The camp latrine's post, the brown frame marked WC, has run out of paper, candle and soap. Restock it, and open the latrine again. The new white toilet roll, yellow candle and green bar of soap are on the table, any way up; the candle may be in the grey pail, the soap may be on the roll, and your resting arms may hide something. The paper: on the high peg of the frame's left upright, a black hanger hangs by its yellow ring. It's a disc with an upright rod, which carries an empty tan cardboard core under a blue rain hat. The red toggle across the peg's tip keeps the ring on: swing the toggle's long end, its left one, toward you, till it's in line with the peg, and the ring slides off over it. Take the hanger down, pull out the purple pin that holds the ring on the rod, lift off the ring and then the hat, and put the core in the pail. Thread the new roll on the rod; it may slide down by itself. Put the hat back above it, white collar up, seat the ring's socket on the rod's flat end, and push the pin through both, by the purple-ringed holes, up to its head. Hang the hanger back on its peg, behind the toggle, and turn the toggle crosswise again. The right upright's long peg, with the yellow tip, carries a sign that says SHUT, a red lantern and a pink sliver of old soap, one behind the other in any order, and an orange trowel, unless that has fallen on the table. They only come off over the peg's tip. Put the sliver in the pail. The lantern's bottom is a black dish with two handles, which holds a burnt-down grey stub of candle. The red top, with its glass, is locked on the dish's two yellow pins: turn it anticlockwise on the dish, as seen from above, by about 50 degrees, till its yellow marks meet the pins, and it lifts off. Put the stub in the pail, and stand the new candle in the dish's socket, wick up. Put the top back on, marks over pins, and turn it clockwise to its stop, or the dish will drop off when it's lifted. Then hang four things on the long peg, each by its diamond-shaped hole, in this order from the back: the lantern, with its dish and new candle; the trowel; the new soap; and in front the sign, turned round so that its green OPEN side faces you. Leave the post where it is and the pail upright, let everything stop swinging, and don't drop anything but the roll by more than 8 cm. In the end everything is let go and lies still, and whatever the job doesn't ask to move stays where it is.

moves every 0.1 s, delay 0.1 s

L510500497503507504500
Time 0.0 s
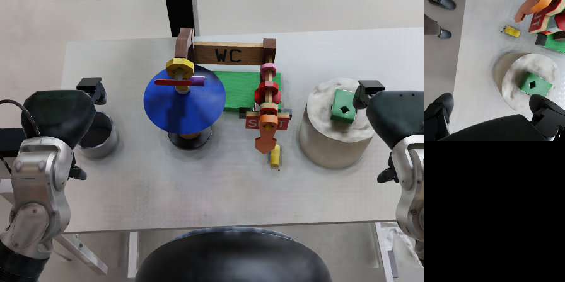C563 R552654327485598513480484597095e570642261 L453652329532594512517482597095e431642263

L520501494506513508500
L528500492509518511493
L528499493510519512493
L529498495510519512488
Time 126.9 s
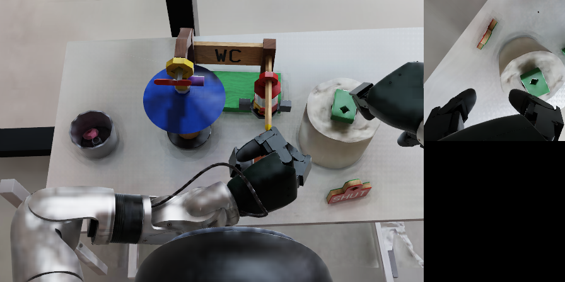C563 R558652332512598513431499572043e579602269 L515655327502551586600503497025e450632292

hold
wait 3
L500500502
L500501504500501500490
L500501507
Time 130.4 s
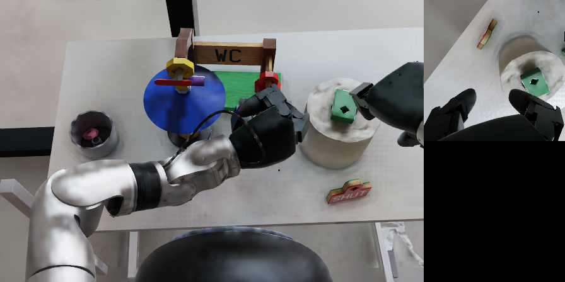C563 R558652332512598513431499572043e579602269 L516656344503550587600502496025e457629296

L500504501
L500504499
L500504499
L500504499
L500504499
L500504499
L500503499
L500503499
L500503499
L500502499
L500502499
L500502499
L500502499
L500502499
L500502499
L500502499
L500502499
hold
L500502499
L500502499499500501524
L500502499499500501524
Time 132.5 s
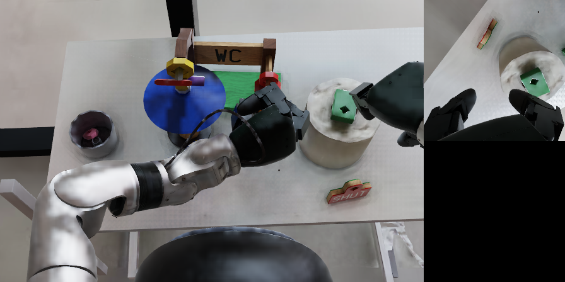C563 R558652332512598513431499572043e579602269 L516656345503550587600501496025e457629295

L500502499499500501520
L501491503503500497513
L502487502504500497509
L503486501503500498507
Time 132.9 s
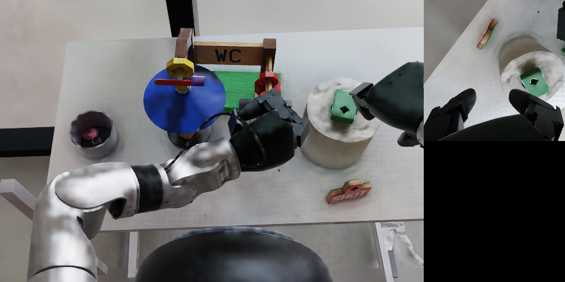C563 R558652332512598513431499572043e579602269 L516659344502553585600504496036e457629295

L501479493501499499506
L499474487499499499506
R495501502505494497505 L490472484493496497506
R489501503510489494505 L483474485488493494505
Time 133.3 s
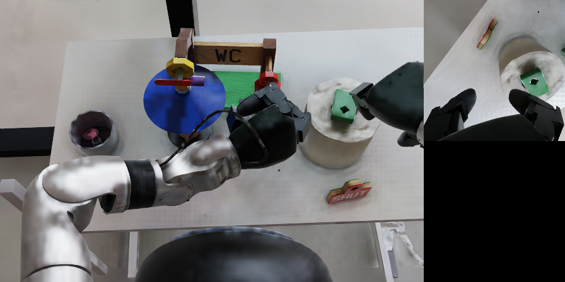C563 R558652332512598513431499572043e579602269 L515652342500553585600502498038e454625296

R487502504513486492508 L472482489485490493505
R485502503512486492508 L468488492485491493505
R488502502510489494507 L473492495489493495505
R489501502510489494509 L473495495490494495505
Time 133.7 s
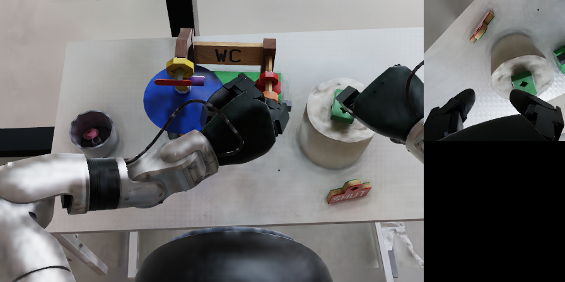C563 R555652334517594529421496561046e579603270 L504647339494566575599497511038e444620294

R487502502511488493509 L469498495490493496505
R489502502509490494508 L473498497492494496505
R488502501510489494510 L474499495491494496505
R487501501511488494509 L469500494490493496505
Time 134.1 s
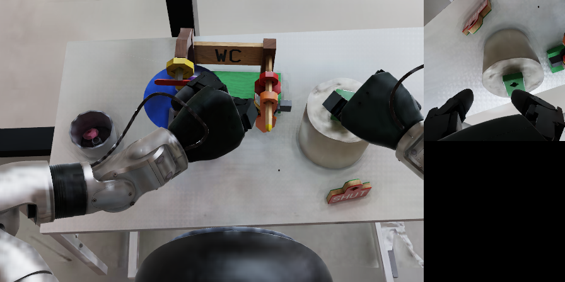C563 R551653335520589542414496551050e579604271 L493647337491575565598495520038e436616289

R488501501509489495507 L472500495492493497505
R488502501510489494506 L475502493491493496505
R487502502512487493505 L471504492490492495505
R490502501509490494505 L475503494493493496505
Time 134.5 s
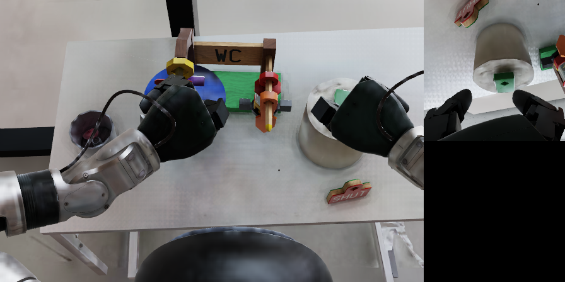C563 R548653336520581555408496539053e578606272 L482648335487583555595495530038e431614284

R494505505508491495505 L476505494492493496505
R496510508508491495505 L472507494491490495505
R498510507507493496500 L475506495492491496505
R502511510504497498500 L475507496491491496505
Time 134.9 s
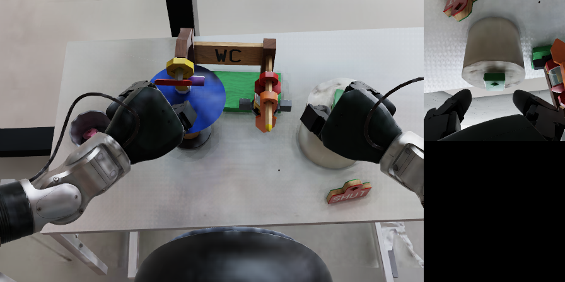C563 R545655338518574565404499528054e577609274 L472650333485589544591494541038e426611278

R503514513 L469508498490489495505
R503513511 L471507499491490496500
R504508505 L474504501492490496500
R502503501 L474501503493490496500e496498490
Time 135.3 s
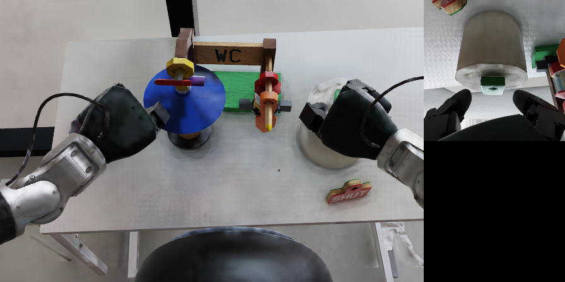C563 R546658341517572567403499526054e576612277 L463653332486594531585496552038e424609274

R499502499 L474500504493490496500
R498502499 L479498505496492497500
R498502499 L483495505497494498500
R498502499 L485496504497494498500
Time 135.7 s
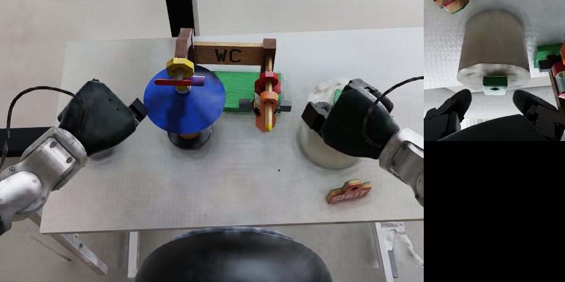C563 R546659342518572567404499526054e576612277 L456654332487597522580497560039e423609271

L486495504498494498500
L487495504498494498500
L487495504498495499500
L488496504498495499500
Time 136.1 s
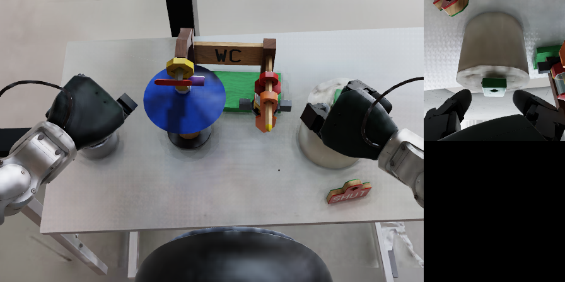C563 R546659341517572567403499526054e576612277 L453653333489598517576497565039e423608271

L488496504499495499500
L489495503499496499500
L492495503500497500500
L494496502
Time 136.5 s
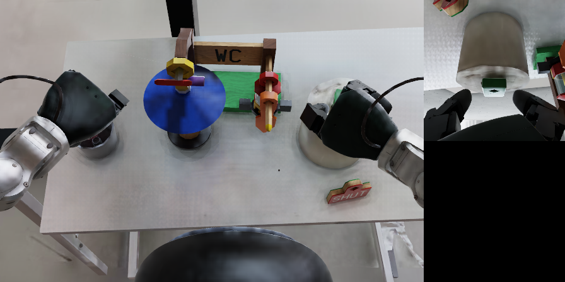C563 R546659341517573567403499526054e576612277 L450653334489598514574498567039e423607271

L496497502
L496497502
L496497502
L496497502
L497498502
L497498501
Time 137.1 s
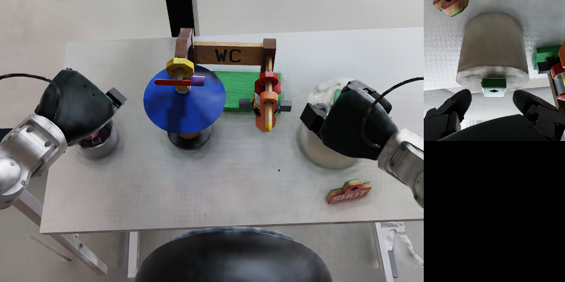C563 R546659341517573567403499526054e576612277 L449652334489598514573498568039e423607270

L498499501
hold
hold
hold
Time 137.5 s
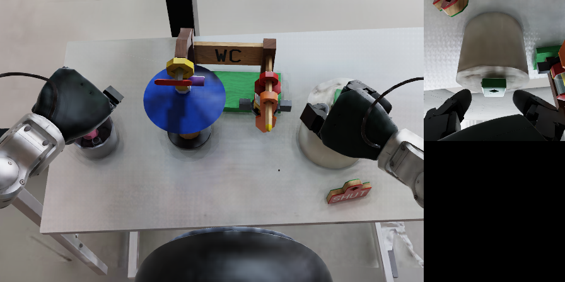C563 R546659341517573567403499526054e575612277 L448652334489598515573498569039e423607270

hold
R501503503
R502506506
R504508506
R505508506
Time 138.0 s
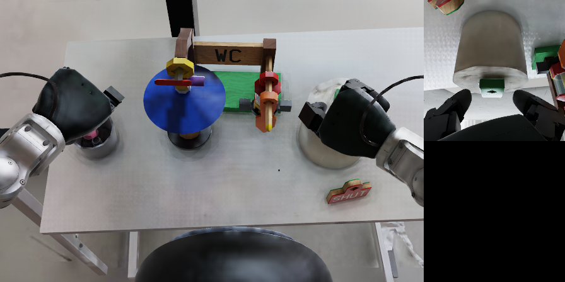C563 R545660343517572567403499525054e575613278 L449652334489598515573498569039e423607270

R504507506
R503505505
R504504503499501499493
R503504502499501499493
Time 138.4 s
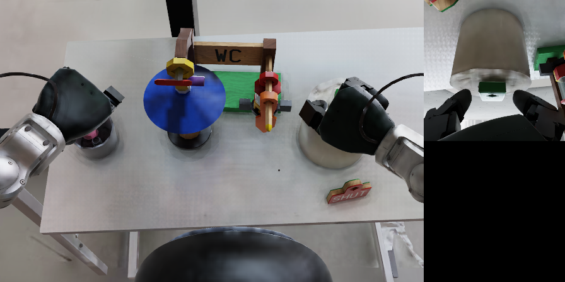C563 R546662345517572567403499526054e574615280 L449652334489598515573498569039e423607270

R502504503500500499488
R502503503500500500489
R503502502500500500493
R503502500
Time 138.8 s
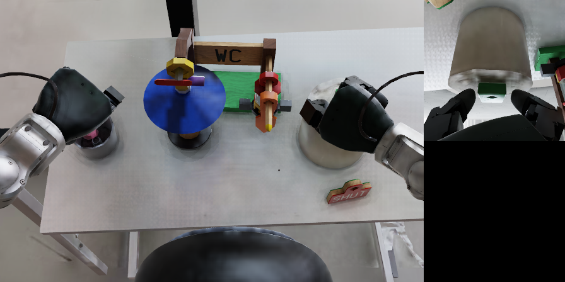C563 R546663346517572567403499525045e573615281 L449652334489598515573498569039e423607270

hold
hold
hold
hold
R500500500500501500460
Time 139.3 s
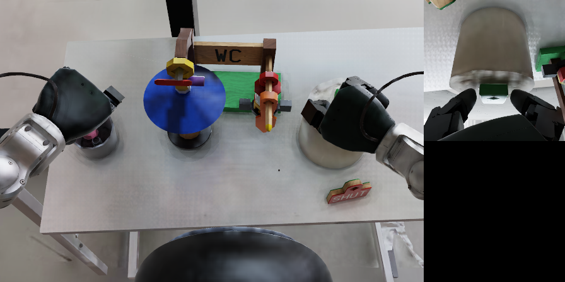C563 R547663346517572567403499526044e573615281 L449652334489598515573498569039e423607270

R500500500500500500460
R500500500500500500470
R500500500500500500470
R500500500500500500470
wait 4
R499491500
R499481501
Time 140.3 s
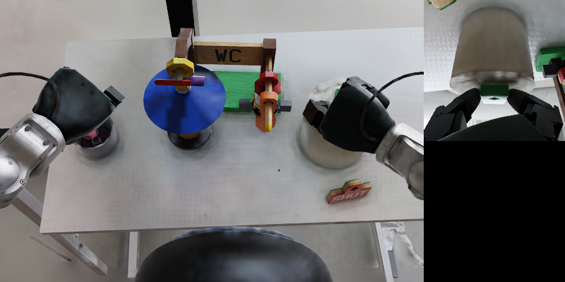C563 R547663346518572567403500526034e573615280 L449652334489598515573498569039e423607270

R495479500496504505490
R491481499493508511490
R487487498489510514490
R484489499487510515490
